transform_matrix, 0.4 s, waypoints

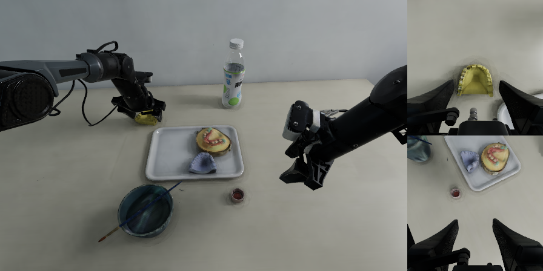R 261 -201 100, 19 40 -89, 90 -43 0, 67. L 530 168 26, 31 -7 -95, -21 -98 0, 89. Camera -7 -18 464, 71 0 -71, -2 -100 -2
right matrix: 0.386 0.902 0.192 0.261 0.807 -0.431 0.404 -0.201 0.448 -0.001 -0.894 0.100; gripper: 0.067
left matrix: 0.929 -0.211 0.305 0.530 -0.200 -0.977 -0.067 0.168 0.312 0.001 -0.950 0.026; gripper: 0.089

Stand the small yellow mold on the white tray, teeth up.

right matrix: 0.385 0.903 0.192 0.261 0.807 -0.430 0.404 -0.201 0.447 -0.001 -0.894 0.100; gripper: 0.066
left matrix: 0.921 -0.210 0.327 0.535 -0.200 -0.978 -0.067 0.167 0.334 -0.004 -0.943 0.025; gripper: 0.055
